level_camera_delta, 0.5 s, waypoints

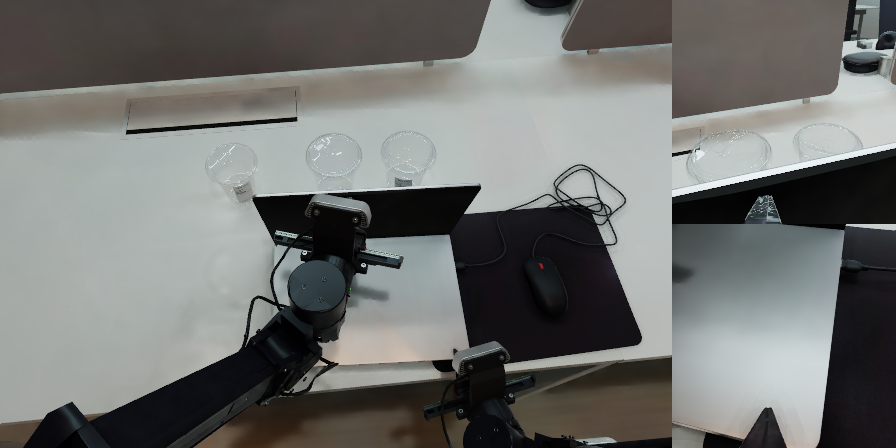R 182 762 166, -24 44 87, 96 0 26, 0. L 10 567 334, 22 10 97, 97 0 -22, 0. Camera 790, -1 88 47, 100 2 0

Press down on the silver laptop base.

R499509495496495498500 L508504498497505502500
